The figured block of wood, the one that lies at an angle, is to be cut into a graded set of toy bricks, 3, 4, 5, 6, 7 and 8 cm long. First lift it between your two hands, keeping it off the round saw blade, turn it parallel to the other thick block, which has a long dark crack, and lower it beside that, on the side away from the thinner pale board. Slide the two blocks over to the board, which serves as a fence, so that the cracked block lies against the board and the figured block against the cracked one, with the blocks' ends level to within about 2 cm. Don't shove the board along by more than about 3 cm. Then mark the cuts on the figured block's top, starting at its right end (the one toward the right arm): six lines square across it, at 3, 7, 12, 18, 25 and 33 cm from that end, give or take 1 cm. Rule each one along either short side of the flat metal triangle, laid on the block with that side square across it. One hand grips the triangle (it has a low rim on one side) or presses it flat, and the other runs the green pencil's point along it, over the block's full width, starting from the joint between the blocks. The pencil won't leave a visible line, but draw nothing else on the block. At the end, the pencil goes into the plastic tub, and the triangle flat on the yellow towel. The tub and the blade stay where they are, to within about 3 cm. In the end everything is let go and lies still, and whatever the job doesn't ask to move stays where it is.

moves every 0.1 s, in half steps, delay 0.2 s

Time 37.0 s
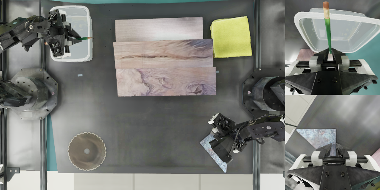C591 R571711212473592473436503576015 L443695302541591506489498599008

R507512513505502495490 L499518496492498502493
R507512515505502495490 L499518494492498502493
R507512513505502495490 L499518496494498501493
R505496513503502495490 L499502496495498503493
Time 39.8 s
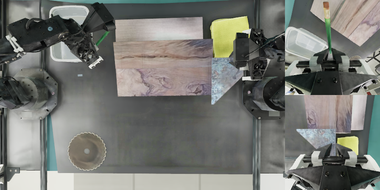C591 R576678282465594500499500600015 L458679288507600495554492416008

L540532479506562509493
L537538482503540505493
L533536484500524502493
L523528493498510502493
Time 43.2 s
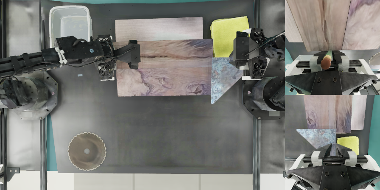C591 R576678283465594499500501600015 L470701283500600500505500400008

L503490497
L497456497500500498493
L493422497
L498398498507494494493
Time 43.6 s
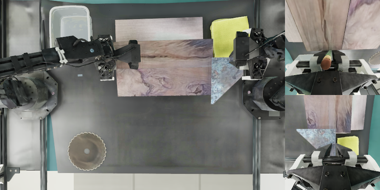C591 R576678283465594499500501600015 L469700283499600500505500400008

L502388500512490491493
L518390500519486485493
L531396499525482482493
L563418496527478475493
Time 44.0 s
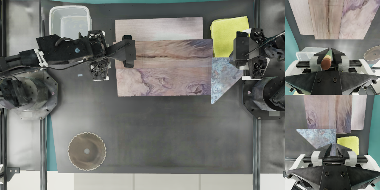C591 R576678283465594499500501600015 L468682283503600506509505401008

L587436493528478471493
L610454490527480465493
L623468489527482463493
L631482489521482458493
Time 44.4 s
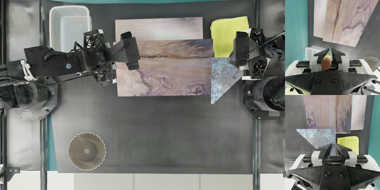C591 R576678283465594499500501600015 L478667283515596524526520406008

L633492491519484457493
L635500490514488454493
L637502488512490452493
R500502500 L635504489510492451493
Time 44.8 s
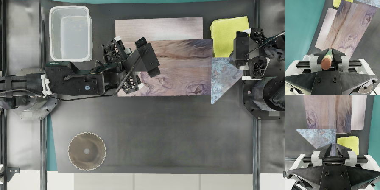C591 R576678283465594499500501600015 L499662281535585540544523413008

R498506500 L634504487505496450493
R498514500500498500490 L632502487503500450493
R500520498 L630504485500502453493
R501526496 L618508486501502467493
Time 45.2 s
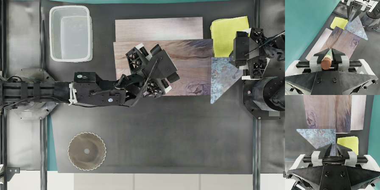C591 R576678283465594500500501600015 L522661280555568547557511418008

R501528496 L608510486501504477493
R503526495 L592516488502504489493
R503524495 L581520488
R503522493 L564524492
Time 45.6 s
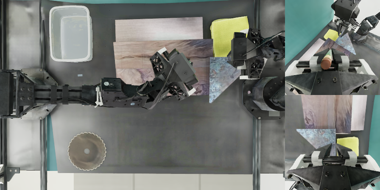C591 R575681284464593500500500600015 L541661279568556548558499419008

R505522493 L552528493
R505518493 L538530494
R503516493 L529530493
R505514493 L521524495
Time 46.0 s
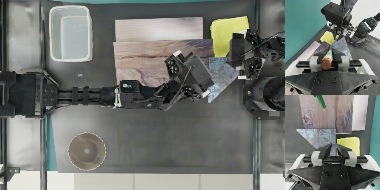C591 R575683284464593500500500600015 L551665278569555548558499418008

R503510495 L518518496
R505510495 L514510497
R505510493 L511506495
R505510495 L509504496
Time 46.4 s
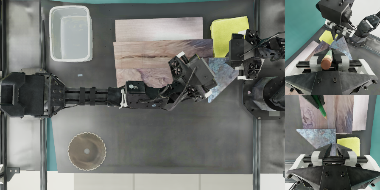C591 R575684284464593500500500600015 L553668277568555548557500418008

R505508495 L507502496
R505510493 L507502496
R505510495 L508502498
R505510495 L507504496
R505508495 L508502498
R505508495 L507504496
R505510493 L507504496
R505510493 L508504498
R505508495 L507504496
R505510495 L506502499
R505508495 L505500497
R505508493 L506500499
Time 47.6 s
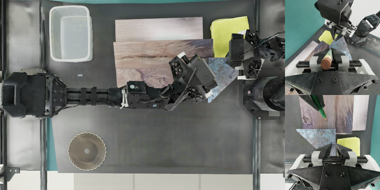C591 R575684284464593500500500600015 L554668277569555548557499418008

R505508495 L505502497
R505508495 L505500497
R505510495 L513512487
R505512495 L521520475498502500493
R505514495 L520530479
R505516495 L515532486
R505514493 L511528495
R507512494 L509522502
